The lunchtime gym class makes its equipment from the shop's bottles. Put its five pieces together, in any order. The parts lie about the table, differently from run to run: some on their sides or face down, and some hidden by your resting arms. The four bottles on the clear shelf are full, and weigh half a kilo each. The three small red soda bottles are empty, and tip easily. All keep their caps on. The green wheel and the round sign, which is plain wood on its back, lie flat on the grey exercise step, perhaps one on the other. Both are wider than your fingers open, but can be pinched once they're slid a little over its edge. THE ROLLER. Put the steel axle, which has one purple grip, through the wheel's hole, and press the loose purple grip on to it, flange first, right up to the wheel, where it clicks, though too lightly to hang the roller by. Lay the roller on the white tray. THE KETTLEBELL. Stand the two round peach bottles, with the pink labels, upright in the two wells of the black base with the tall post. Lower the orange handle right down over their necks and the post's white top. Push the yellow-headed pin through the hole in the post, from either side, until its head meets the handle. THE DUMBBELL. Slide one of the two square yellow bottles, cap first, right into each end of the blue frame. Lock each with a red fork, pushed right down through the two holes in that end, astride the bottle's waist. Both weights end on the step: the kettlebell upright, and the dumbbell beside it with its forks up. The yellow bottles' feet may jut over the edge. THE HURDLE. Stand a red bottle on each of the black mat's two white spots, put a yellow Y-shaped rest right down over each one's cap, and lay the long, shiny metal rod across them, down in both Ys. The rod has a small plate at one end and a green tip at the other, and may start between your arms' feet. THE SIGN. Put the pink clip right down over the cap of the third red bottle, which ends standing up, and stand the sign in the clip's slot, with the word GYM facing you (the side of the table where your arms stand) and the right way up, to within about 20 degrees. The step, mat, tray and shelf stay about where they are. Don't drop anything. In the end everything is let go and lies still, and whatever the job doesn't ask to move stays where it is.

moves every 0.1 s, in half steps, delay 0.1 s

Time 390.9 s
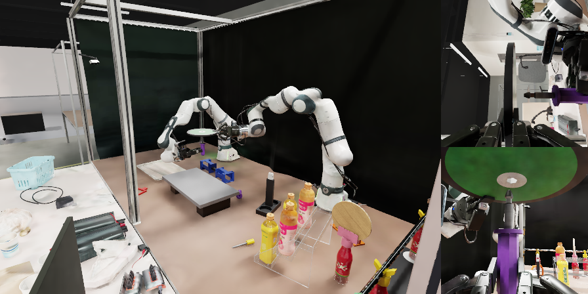C516 R476623657586471459457499410028e460557751 L494592661402499481499600501011e625533593

L492504504498500494490
L492504504498500494490
L492504504498500494490
L492504504498500494490
L492504504498500494490
L492502502498500494490
L492502500
L494504498
L498504498
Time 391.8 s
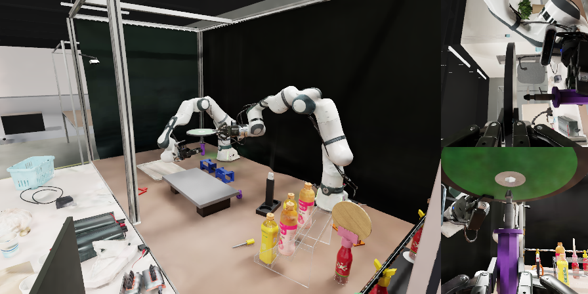C516 R476623657586471459457499410028e460557751 L493592661402500483500600499011e625533593

L498506500
L498506500
L498504500
L498504500
L498506500
L500506500
L500506500
L500506500
L500508500
L502508500
L502510500
L504512502502500498490
L504514502
L504514502
L504516500
L504520500
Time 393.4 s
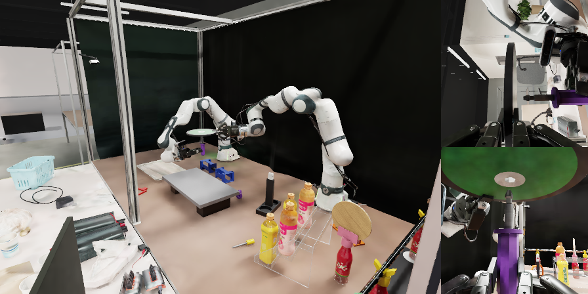C516 R476623657586471459457499410028e460557751 L493592661401500483501600499011e625533593

L504522500
L504524500
L504526500
L504526500
L502528500
L502528500
L500528500
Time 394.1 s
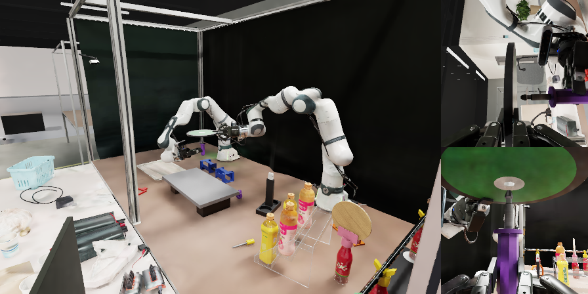C516 R476623657586471459457499410028e460557751 L493594661401501483501600498011e625533593

L500530500
L500530500
L500530500
L500526500
L500522500504498504490
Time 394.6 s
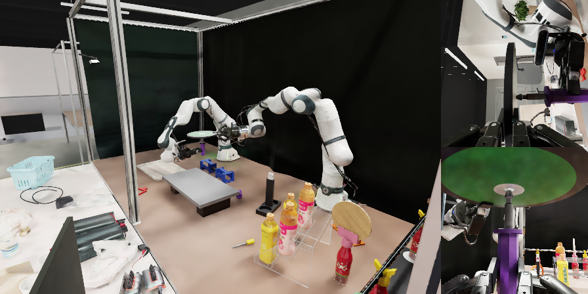C516 R476623657586471459457498410028e460557751 L493596661401502483502600498011e625533593

L500520500504498504490
L500518500504498506490
L500516500504498506490
L500516500504498506490
L500516502504498506490
L500516502504498506490
L500516502504498506490
L500516502504498506490
L500514502504498506490
L500514504
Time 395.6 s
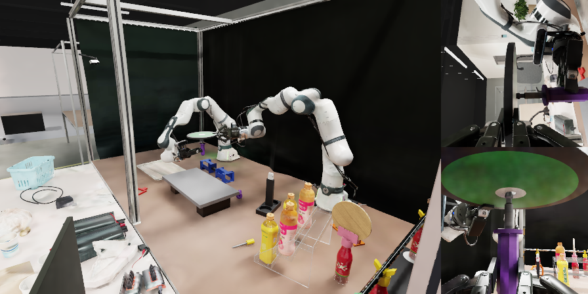C516 R476623657586471459457499410028e460557751 L493597661402502483502600498011e624534593

L500512504
L498508502
L498504502
L498504502
hold
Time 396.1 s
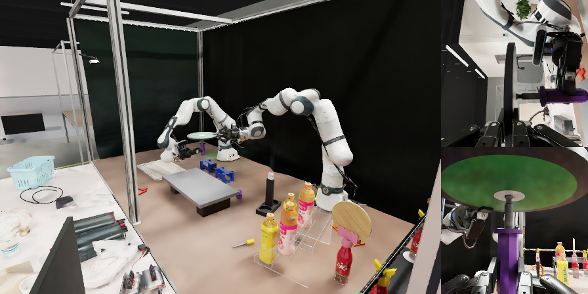C516 R476623657586471459457499410028e460557751 L494598661402501482501600500011e623535594

hold
hold
hold
hold
hold
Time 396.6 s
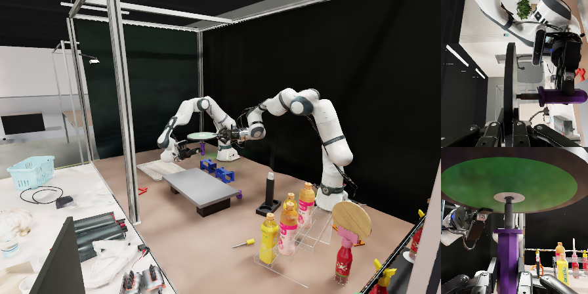C516 R476623657586471459457499410028e460557751 L493598661402500482500600500011e623535594

hold
L500502500
L500506500
L500510500
L500514500
L500518500
L500520498
L500520498
L500518498
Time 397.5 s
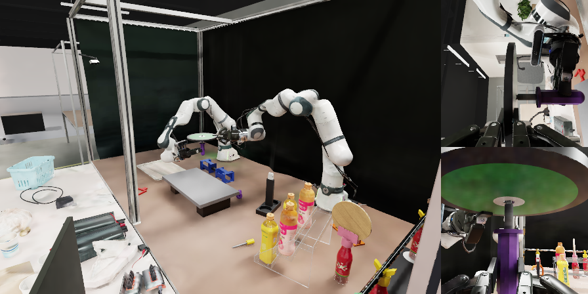C516 R476623657586471459457499410028e460557751 L493600661402500482500600500011e622536594

L502518498
L502518500
L502524498
L502530498
L502534498
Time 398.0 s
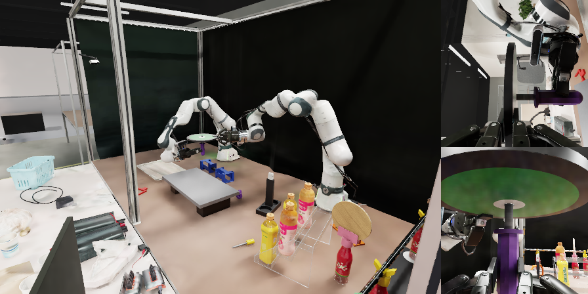C516 R476623657586471459457499410028e460557751 L493601661402498482498600500011e621537595

L502540498
L502544498
L502544498
L502528500
L502516500
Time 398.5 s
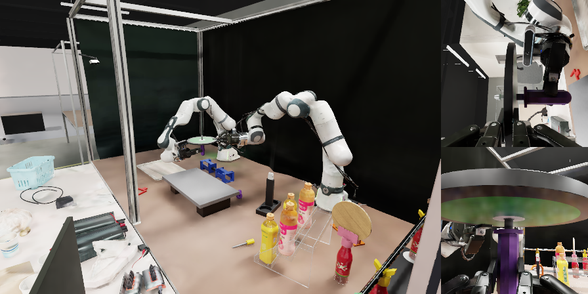C516 R476624657586471459457499410028e460557751 L493607661402500482500600500011e619538595

L502508500
L502506500
L502508498
L502510498
L502512498
L502512498
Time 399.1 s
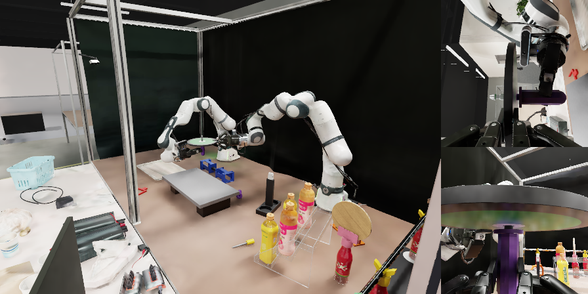C516 R476623657587471459457499410028e460557751 L493609661402500482500600500011e618539595

L502512498
L502510498
L502508498
L502506498
L502506498
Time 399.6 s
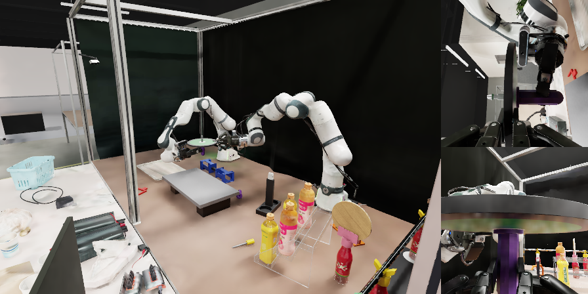C516 R476623657587471459457499410028e460557751 L493610661402500482500600500011e617539596

L502506498
L502506498
L502504498
L502504498
L502504498
L502504498
L502504498
L500504498
L500504498
L500502500
L500500500
L500500500500500500520
L500500500500500500520
L500500500500500500520
L500500500500500500512
hold
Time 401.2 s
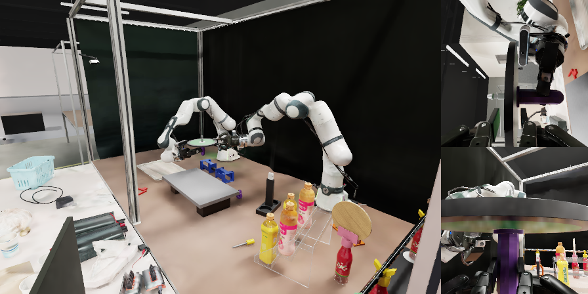C516 R476624657587471459457498410028e460557751 L493610661402499482499600500031e617539596

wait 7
L506502504
L512502503
L522500505
L530498504
L544496505
L559492506
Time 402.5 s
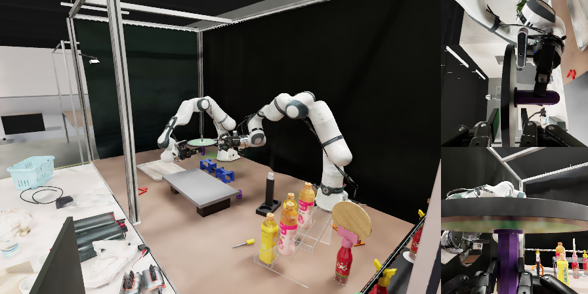C516 R476623657587471459457498410028e460557751 L495611662401499483499600500031e618539596

L581488507
L596486504
L608450495510494495500
L614416489517490491500
L598394462529486490500
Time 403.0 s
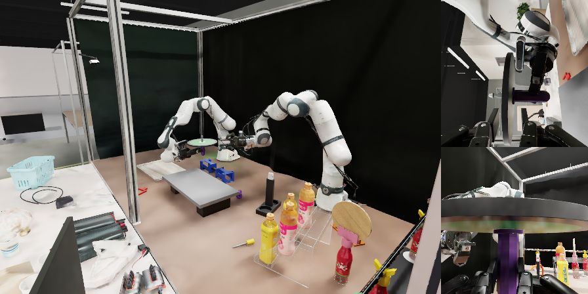C516 R476623657587471459457498410028e460557751 L508611667401500483500600502031e623536597

L582388439537484488500
L569418416543482487500
L562448400545480485500
L560478400545478487505
L559494408545478487505
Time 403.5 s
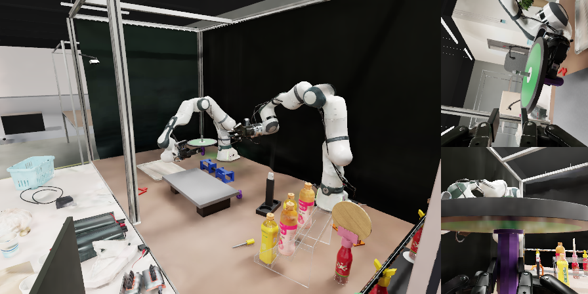C516 R476623657587471459457498410028e460557751 L519596658404511474504596527031e643525594

L555506420545476487507
L552510429547476489500
L546516437548474491500
L541522443548472491500
L537528452546472491500
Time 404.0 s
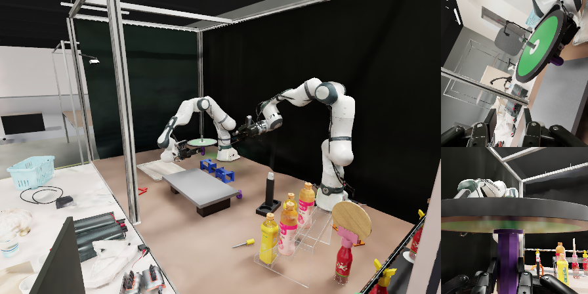C516 R476623657587471459457498410028e460557751 L527599645410525465502584554038e655522591

L532534460546472491500
L528536466546470493500
L526538470546468493500
L523540477546468493505
L521542481544466493505
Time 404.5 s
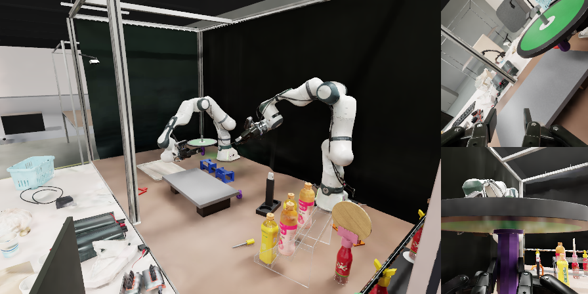C516 R476623657587471459457498410028e460557751 L531606638418537457491567574038e657522591

L517544485544464493506
L513548489542464493500
L508552494542462493500
L504554500542460493500
L502556504540458494500
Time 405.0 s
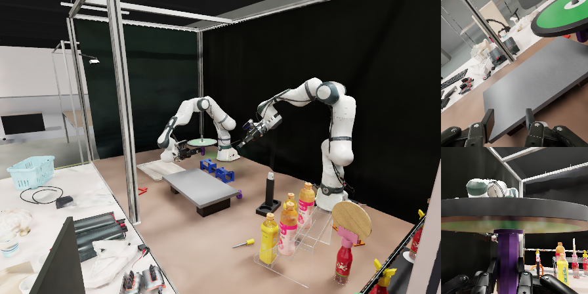C516 R476623657587471459457498410028e460557751 L535613634428548451474547584044e655522591

L500558506540456494500
L498560508538456494500
L498560508538454494500
L501560510536454494500
L501560512536454494500
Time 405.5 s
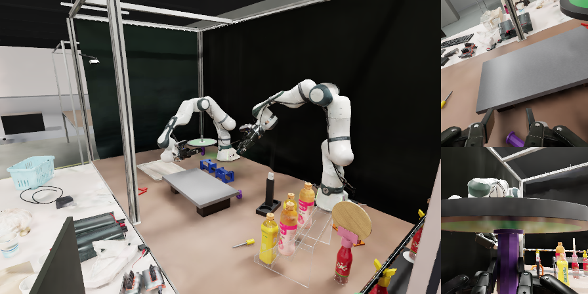C516 R476623657587471459457498410028e460557751 L536623631440558445451528583044e646524591

L503562512534452494500
L503562514534452494500
L503564514532450496500
L503566516530450496500
L505570516528450496500
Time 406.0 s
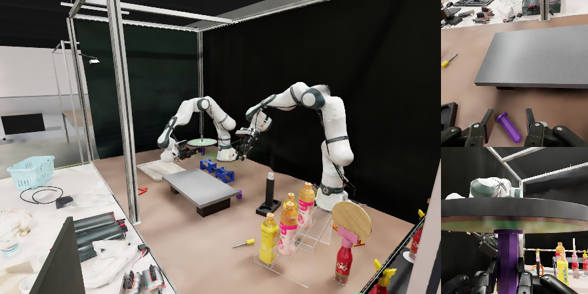C516 R476623657587471459457498410028e460557751 L536633629455567441429513569044e636528592

L507572518528450496500
L509578517526448496500
L509582517524448497500
L509590515522448497500
L507594516520448497500
